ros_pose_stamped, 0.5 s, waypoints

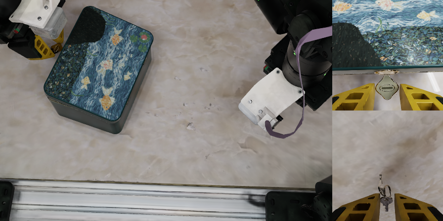R 184 -240 103, 14 -15 -98, 71 70 -1, 12. L 251 154 89, -21 -54 -81, -94 34 2, 23. Camera -104 -49 709, 37 1 -93, 4 -100 0
right_pose: {position: {x: 0.1841, y: -0.2402, z: 0.1027}, orientation: {x: 0.384, y: 0.917, z: -0.044, w: 0.096}}
right_gripper: {position: 0.0122}
left_pose: {position: {x: 0.2507, y: 0.1539, z: 0.0888}, orientation: {x: 0.551, y: -0.777, z: 0.168, w: 0.254}}
left_gripper: {position: 0.0227}

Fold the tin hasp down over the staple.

right_pose: {position: {x: 0.1840, y: -0.2402, z: 0.1027}, orientation: {x: 0.383, y: 0.918, z: -0.043, w: 0.096}}
right_gripper: {position: 0.0000}
left_pose: {position: {x: 0.2497, y: 0.1570, z: 0.0703}, orientation: {x: 0.564, y: -0.767, z: 0.174, w: 0.250}}
left_gripper: {position: 0.0206}
